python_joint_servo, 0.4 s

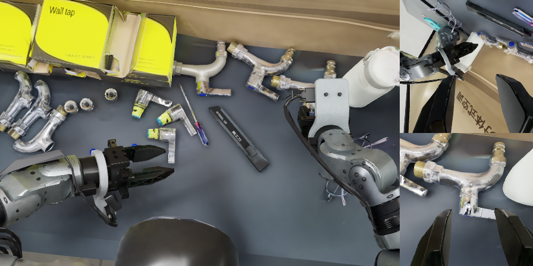R joints -39 -56 21 -10 94 54 -40, 319 -183 57, 59 6 -80, 10 -100 0, 39. L joints -52 97 -79 -35 88 3 24, 199 62 119, 29 -88 -38, 72 46 -52, 37. Camera 121 -4 943, 15 2 -99, 11 -99 0
right.servo_j([-0.677, -0.973, 0.364, -0.181, 1.636, 0.938, -0.698])
right.gripper.move(0.039)
left.servo_j([-0.910, 1.689, -1.379, -0.606, 1.543, 0.061, 0.420])
left.gripper.move(0.037)

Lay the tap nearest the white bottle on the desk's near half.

right.servo_j([-0.801, -0.877, 0.404, -0.039, 1.749, 0.980, -0.863])
right.gripper.move(0.038)
left.servo_j([-0.900, 1.686, -1.382, -0.610, 1.561, 0.076, 0.418])
left.gripper.move(0.036)
